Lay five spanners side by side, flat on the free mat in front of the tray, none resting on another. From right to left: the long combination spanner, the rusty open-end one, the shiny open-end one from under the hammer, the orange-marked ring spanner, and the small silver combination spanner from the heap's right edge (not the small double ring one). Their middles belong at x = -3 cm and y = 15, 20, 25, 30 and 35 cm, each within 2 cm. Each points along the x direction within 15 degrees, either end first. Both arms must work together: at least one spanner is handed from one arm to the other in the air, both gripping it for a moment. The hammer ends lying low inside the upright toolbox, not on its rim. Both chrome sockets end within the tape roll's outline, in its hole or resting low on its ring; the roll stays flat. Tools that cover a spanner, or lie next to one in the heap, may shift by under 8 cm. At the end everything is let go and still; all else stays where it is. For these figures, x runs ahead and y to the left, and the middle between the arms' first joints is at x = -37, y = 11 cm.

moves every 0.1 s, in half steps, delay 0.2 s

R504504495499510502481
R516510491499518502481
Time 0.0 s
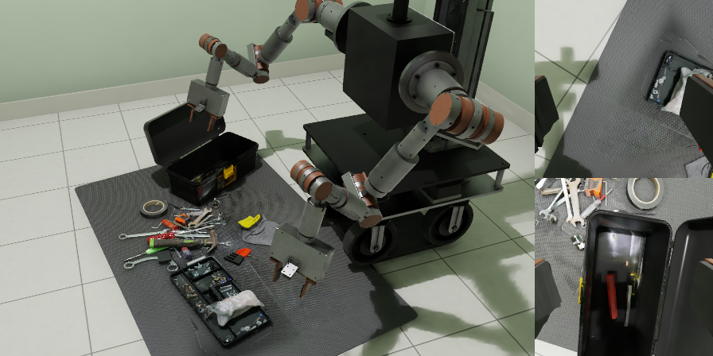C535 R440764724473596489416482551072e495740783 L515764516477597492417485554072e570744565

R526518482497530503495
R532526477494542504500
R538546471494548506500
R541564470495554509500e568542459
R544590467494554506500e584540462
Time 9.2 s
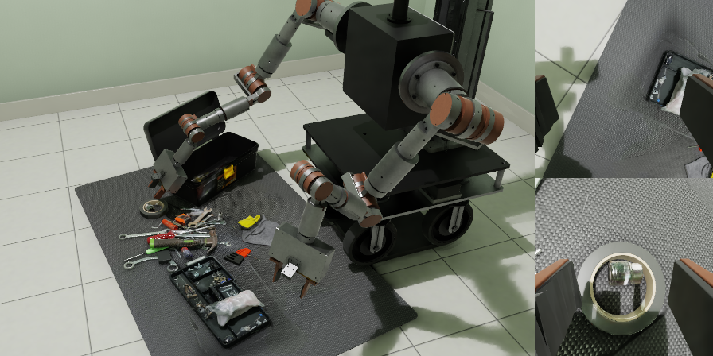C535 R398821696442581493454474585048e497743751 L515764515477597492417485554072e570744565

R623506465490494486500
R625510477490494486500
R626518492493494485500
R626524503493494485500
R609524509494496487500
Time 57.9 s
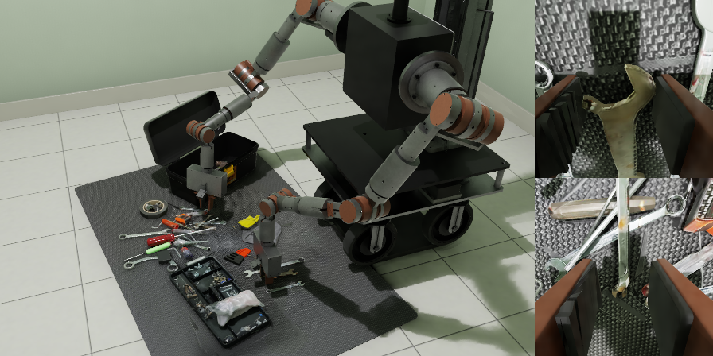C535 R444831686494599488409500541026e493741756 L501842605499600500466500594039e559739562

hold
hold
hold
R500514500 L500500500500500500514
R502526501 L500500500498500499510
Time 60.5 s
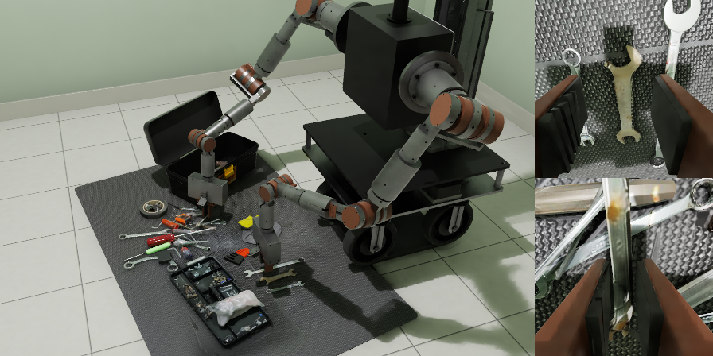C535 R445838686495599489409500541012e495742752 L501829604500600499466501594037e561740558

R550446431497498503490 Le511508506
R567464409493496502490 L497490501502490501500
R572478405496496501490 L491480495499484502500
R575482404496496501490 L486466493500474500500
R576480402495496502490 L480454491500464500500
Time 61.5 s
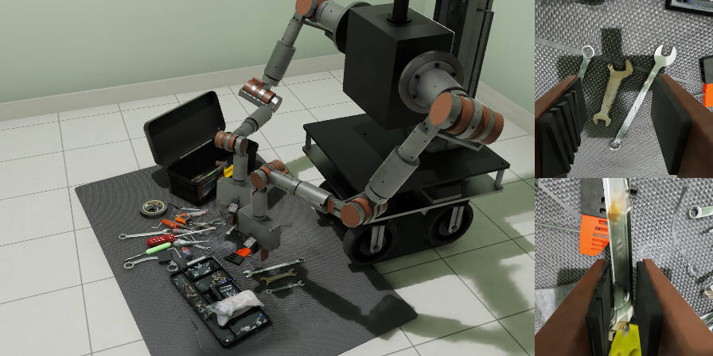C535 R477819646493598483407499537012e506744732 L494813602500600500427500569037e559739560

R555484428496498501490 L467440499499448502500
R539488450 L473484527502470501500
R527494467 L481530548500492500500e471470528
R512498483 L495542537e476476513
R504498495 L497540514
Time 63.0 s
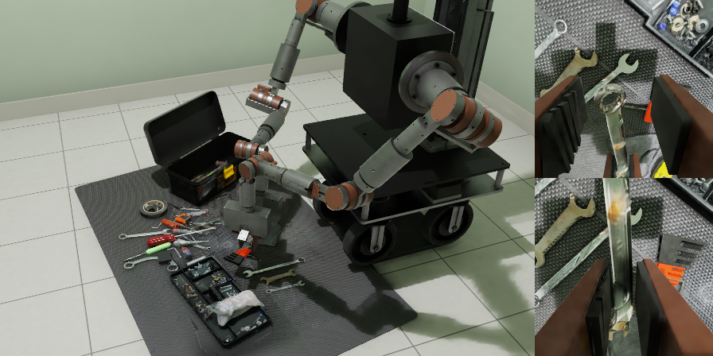C535 R492815626492598480406500535012e513741717 L486811608500600499406500534027e549730564

L500500500500502500484
L500500500500502500484
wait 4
R500500500499500502514
R500500500499500502511
hold
hold
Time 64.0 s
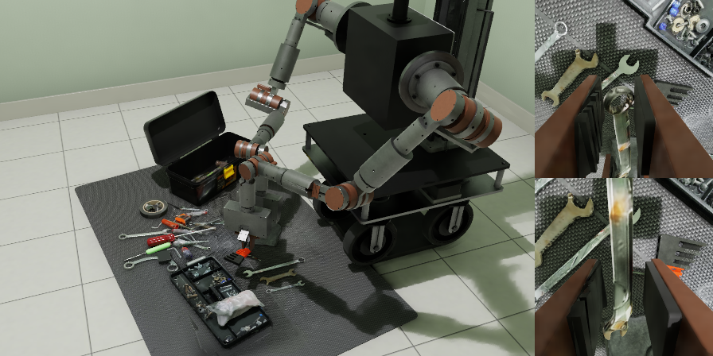C535 R492815626492598480406499534022e513741717 L486811608500600499407500536017e549730564

hold
hold
R500484506
R500466511
R480476538493514508500 L504512489
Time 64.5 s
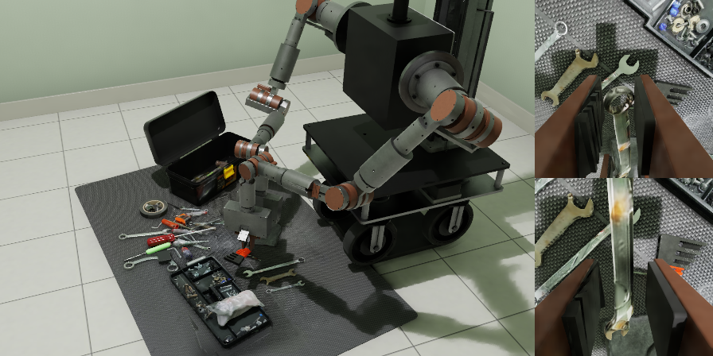C535 R492814626492598480406499535023e513742719 L486811608500600499407500535017e550730564

R463490563486526516500 L508524477
R451516589484532522500 L522536461500516500490
R441532600482538526500 L535544451500530500490
R441536606482540526500 L543548445501542498490
R443538607482540526500 L547546445501554498490
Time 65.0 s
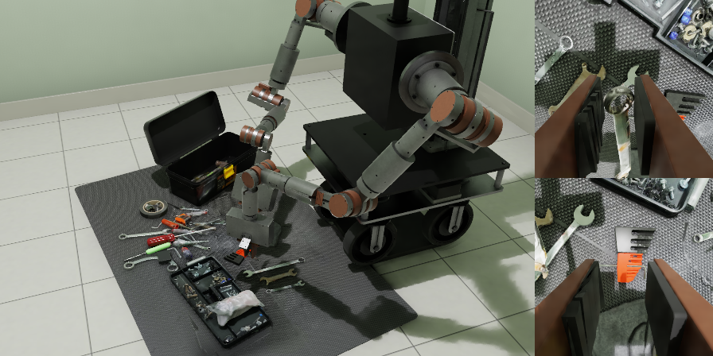C535 R483811641473592472417492555023e515749737 L489817602499600499410499543017e553733559

R443536605482540526500 L550546444498556499490
R445536606482540526500 L551546440498556499490
R445536606482540526500 L549544445500552500490e552530455
R445536606482540526500 L546542449500550500490e555532466
R445536606482540526500 L536542464500536500490
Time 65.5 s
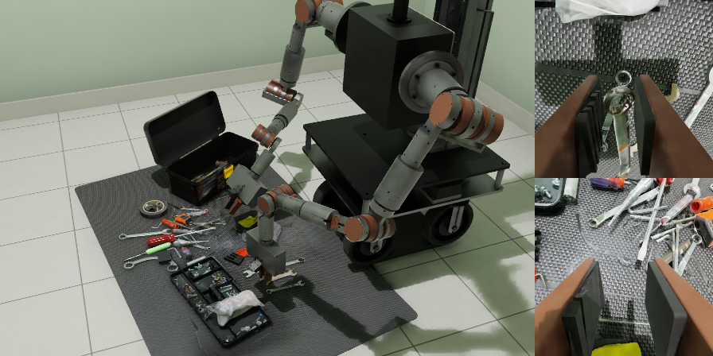C535 R465819668440575473448488585023e529756761 L501829587499600500444500583017e561739542

R446536602482540526500 L525540473498522499490
R454530586484534520500e566504483 L514540486498512499490
R464526572486528516500 L503538497e519518530
R475518553492520512500 L503530499e518518532
R484512533495512507500 L503522503
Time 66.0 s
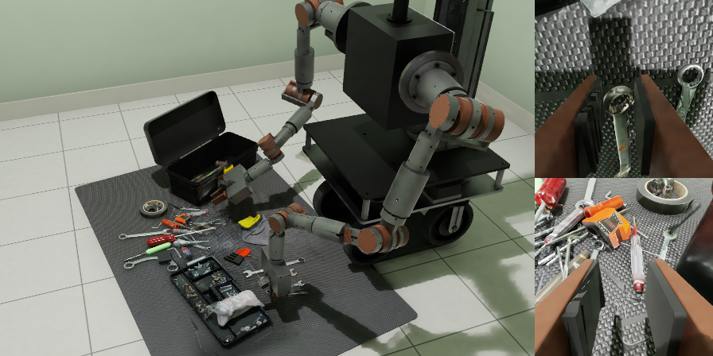C535 R449827694417554488484497599023e546757765 L508840580499600499467501594017e569744538

R491504514497506503500 L502510501
hold
hold
hold
R492512499 L500502500500500500514
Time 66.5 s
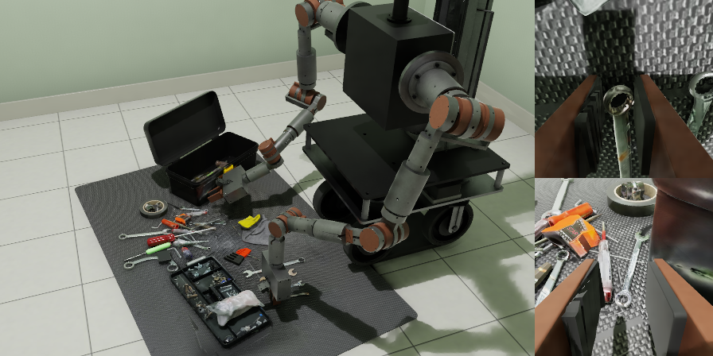C535 R446830701414550493492500600023e549758762 L508843580499600499467501594017e571746542

R484524498 L500502500500500500514
R485534499 L500482500500500500505
R488542498 L500466500
R494536498 L500450500e512504491
R497524497 L498436499e512504490
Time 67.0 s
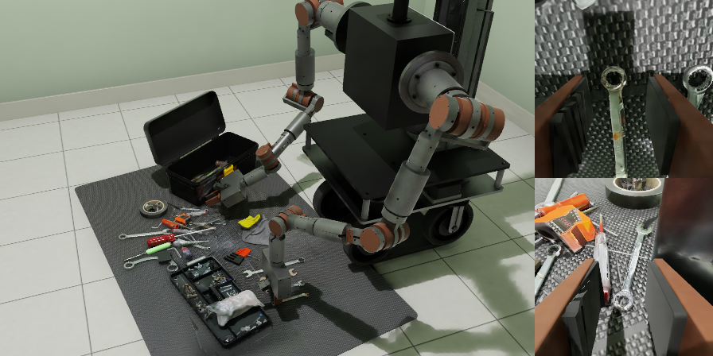C535 R444836701414550493492500600023e546758759 L508841580499600499467501594031e571746541

R494516498 L497452501
R488508498 L497468501
R486506497 L500482500
R487504500 L500496500
R492500499
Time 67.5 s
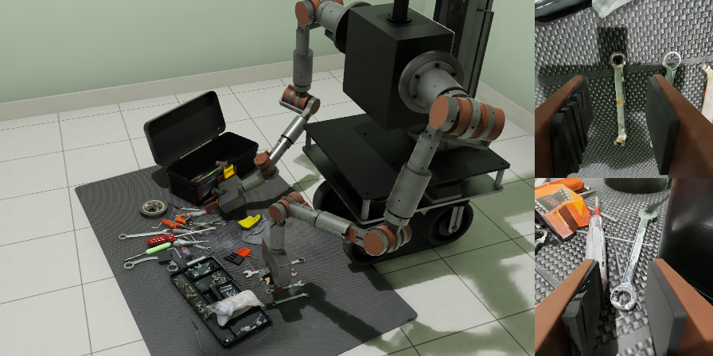C535 R442841700414550493492500600023e543758755 L508829581499600499467501594031e573746539

hold
hold
hold
hold
R500502500500502500477 L498500499500500500519
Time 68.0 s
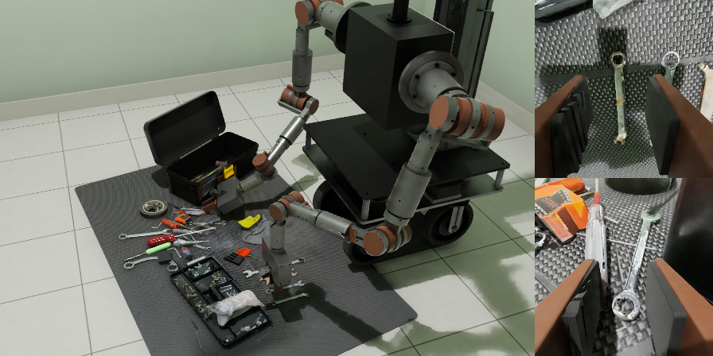C535 R441841700414550493492500600023e541758754 L508829580499600499467500594031e573746539

R500500500500502500477 L500500500500500500519
R500500500500500500484
R500502500500500500484
R500500500500500500484
hold
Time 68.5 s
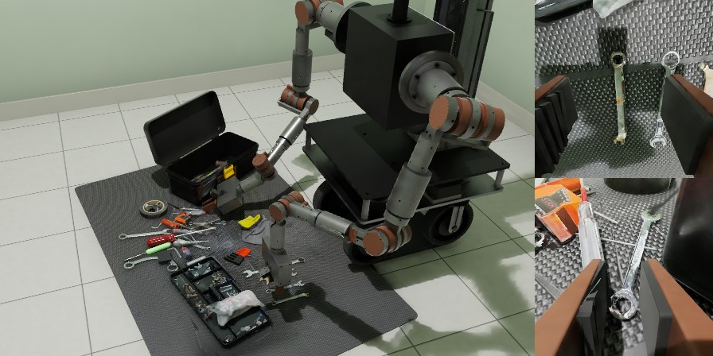C535 R440841700414550493492500600016e541758753 L508829580499600499467500594050e573746539

R503484499
R506468496
R508454490
R507440481
R523434455499488502490
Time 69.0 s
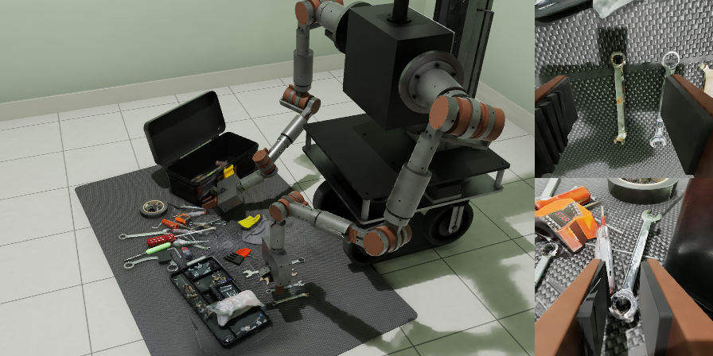C535 R441836698414550493492500600016e543758756 L508829580499600499467500594050e573746539

R537432433499476502490
R552452414500460500490
R563470401500446500490
R567476403500444500490 L494490506500492500500
R567476403500446500490 L485480512500484500500
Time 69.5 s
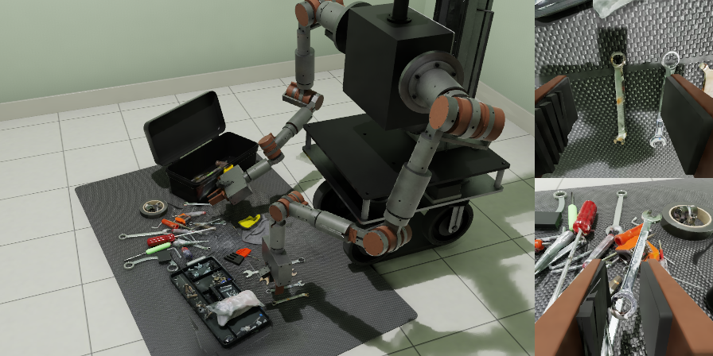C535 R451821681418550473468499595016e545757764 L508829580499600499467500594050e572746539

R563474401500446500490 L475464523502472501500
R563474401500444500490 L468452529502462501500
R561474401499444502490 L459440536500454500500
R564474400499444502490 L453432543500448500500
R561472401499444502490 L450428546502448501500
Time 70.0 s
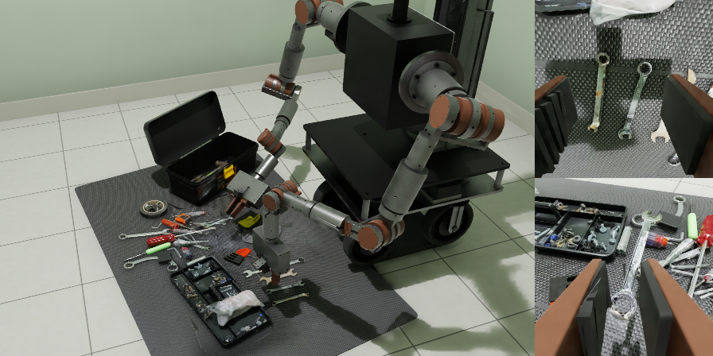C535 R470814653444550434424500565016e524753773 L503820585500600499443501582050e569745545

R559470400499446502490 L450428546502446501500
R548472413501452503490 L450434550501448503500
R540474425499460502490 L451440555502450501500e447454542
R526480446499472502490e443456439 L464484559500472500500e451456529
R515486463499482504490 L475524557499494502500
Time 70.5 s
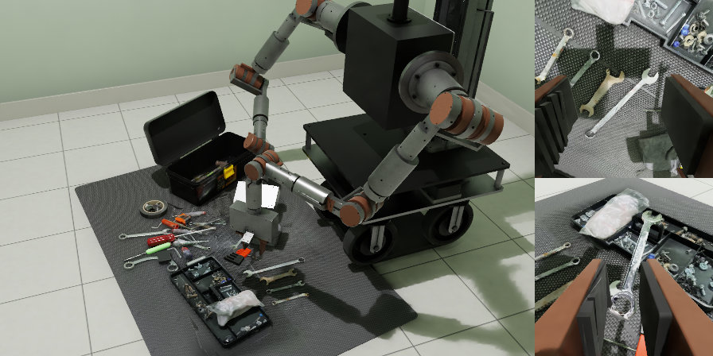C535 R487809628482550415402501521016e492739761 L490802597500600500409500542050e559738561

R508494484499492502490 L495540538
R501498496 L501542522
L501536509e484488490
L501526503e481486481
L498512493
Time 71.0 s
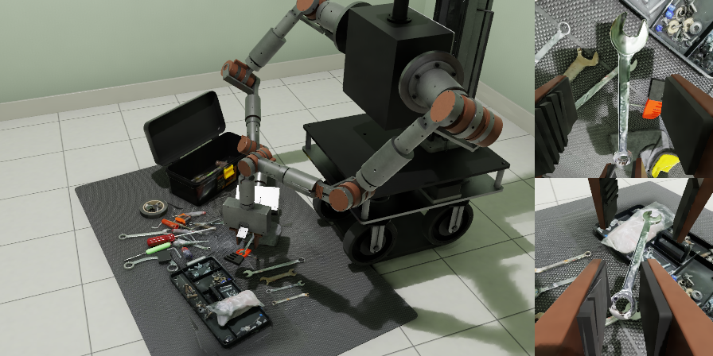C535 R491806621491549413400499509016e485733752 L486809608500600500406500535050e552732568

hold
hold
hold
L500500500500500500460
L500500500500500500460
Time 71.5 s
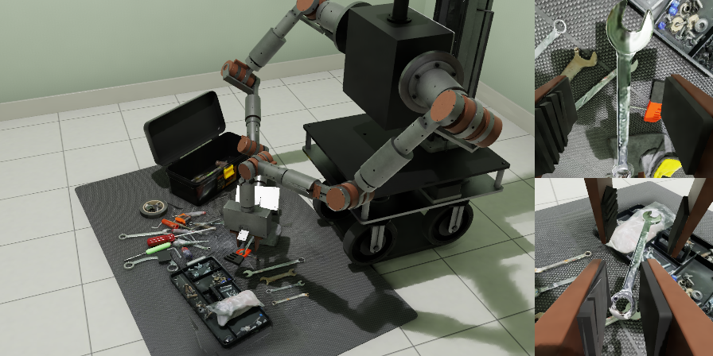C535 R491806621491549413400499509016e485733752 L486811608500600500406500535050e550730565

L500500500500500500472
L500500500500500500487
L500500500500498500493
R500500500501500498487 L500500500500500500493
R500500500501500498488 L500500500500500500493
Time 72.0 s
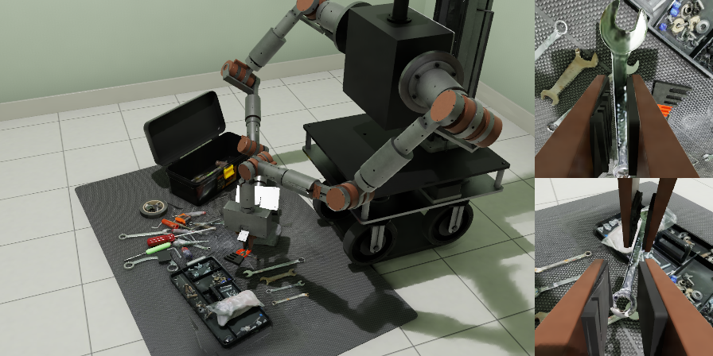C535 R491806621492549413400499509013e485733752 L486811608500600500406500535008e550730565

R500500500500500500488
R500500500500500500488
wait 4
R500500500500500500528
R500500500500500500528
R500500500500500500514
hold
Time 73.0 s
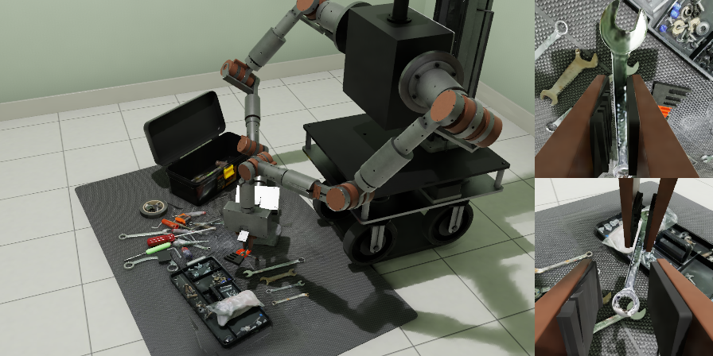C535 R491806621492550413400499509032e484733752 L486811607500600499406500534008e550731565

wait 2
R501492515
R502482530
R491472556 L506512489
R480462574 L510524478500502500493
R465458587 L530536458500516500493e517520447
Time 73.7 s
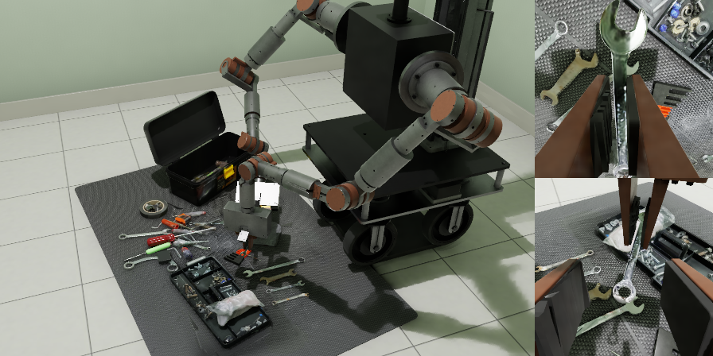C535 R491803626492549413400499509039e483731758 L486811607500600500406500534008e551731564

R455454596 L546544444498528499493e530532428
R454458586 L566548428498542499493
R462464571 L580546425500554500493
R474476550 L587550418498556499493
R482484534 L586550420498556499493e578538424
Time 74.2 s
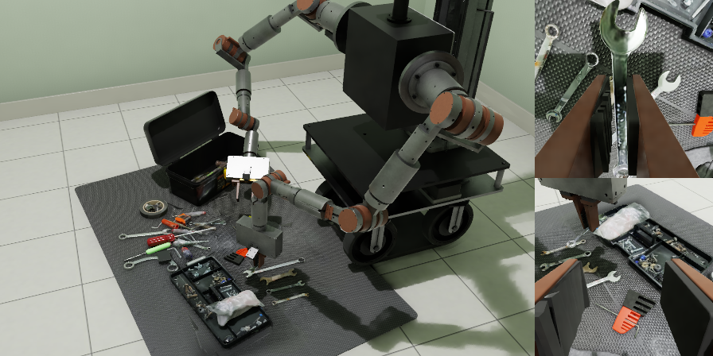C535 R482792648492550414400499509039e475720778 L497821594499600500419499559008e559738549

R489494517 L580546425498554499493e582534436
R497498503 L577544432501550498493
L559542447499536497493
L539540461498524499493e546516485
L519540483500512500493e540522514
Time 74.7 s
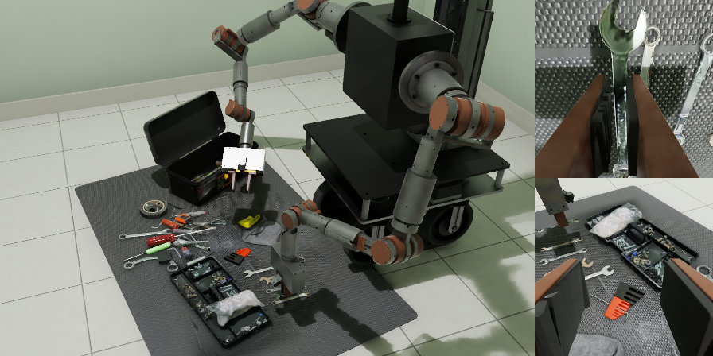C535 R478789655491550414400499509039e473714784 L518833575499600499459500591008e577745529

L508540496
L502530501
L500522500
L500510500e511508517
Le510508512
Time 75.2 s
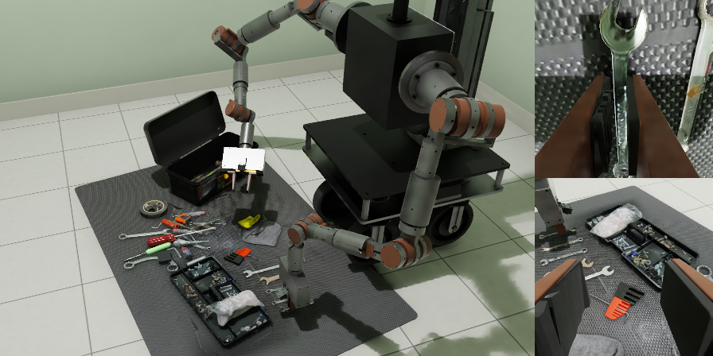C535 R478789654491550414400499509039e473714784 L522843572500600499466500594008e583748529

hold
hold
hold
L500500500500500500523
L500500500500500500523
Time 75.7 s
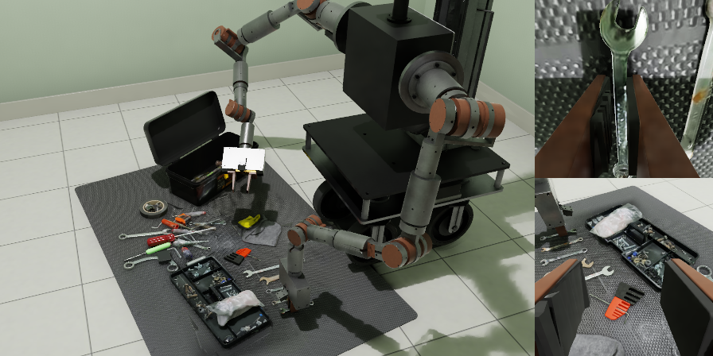C535 R478789654491550414400499509039e473714784 L522844572500600499466500594008e584749531

L500500500500500500509
hold
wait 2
L500484500
L500466500
L501444492
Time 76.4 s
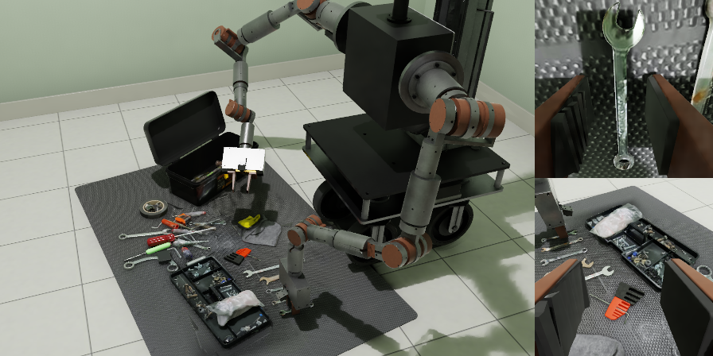C535 R478789654491550414400499509039e473714784 L522843572500600499466500594030e584749530

L503426486
L507420462e519492458
L512420436e523484442
L512434436
L509446444
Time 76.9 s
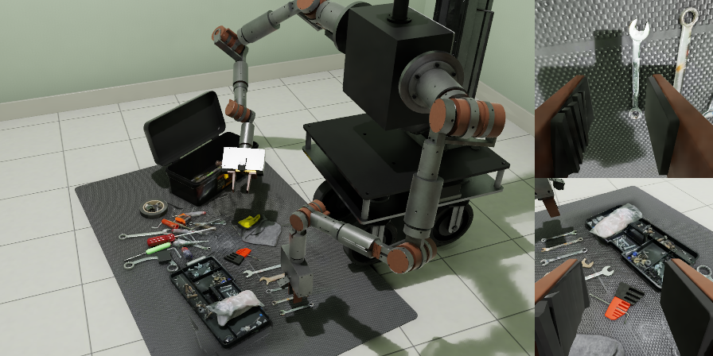C535 R478789654491550414400499509039e473714784 L523825566499600500466500594030e586747523

L506464460
L504476472
L502488488
hold
hold
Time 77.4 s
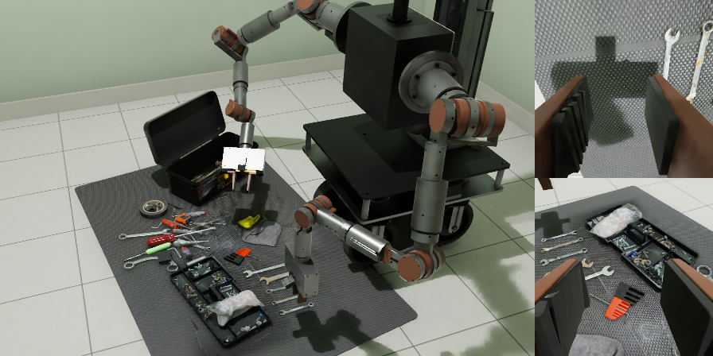C535 R478789654491550414400499509039e473714784 L525814555499600499466500594030e589743512

hold
hold
hold
hold
hold
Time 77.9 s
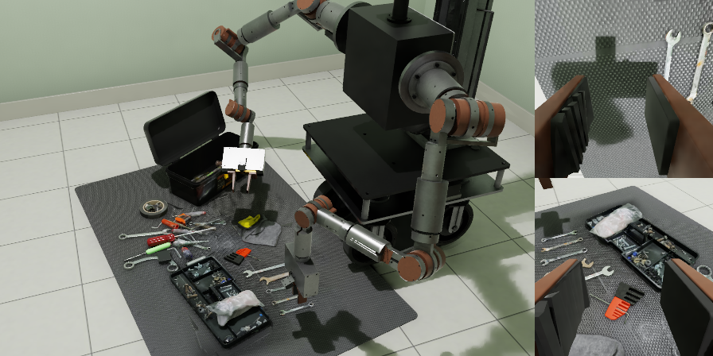C535 R478789654491550414400499509039e473714784 L525813555499600499466500594030e590743512

hold
hold
hold
hold
hold
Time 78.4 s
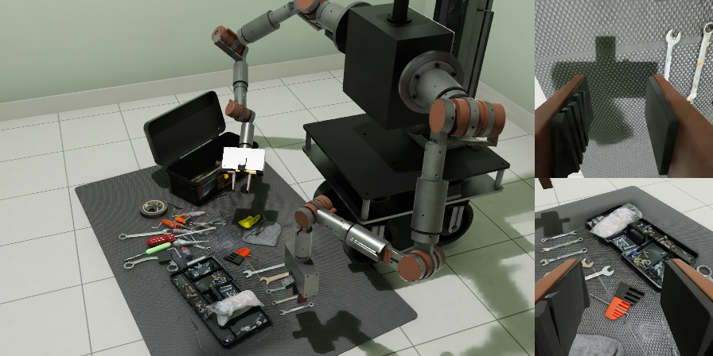C535 R478789654491550414400499509039e473714784 L525813555499600499466500594030e590743512

hold
hold
hold
hold
hold
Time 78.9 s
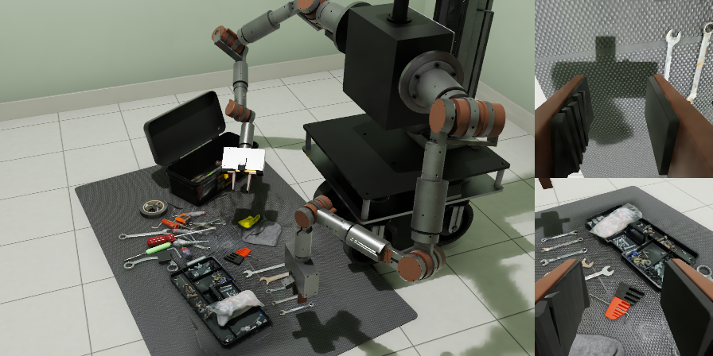C535 R478789654491550414400499509039e473714784 L525813555499600499466500594030e590743512

done
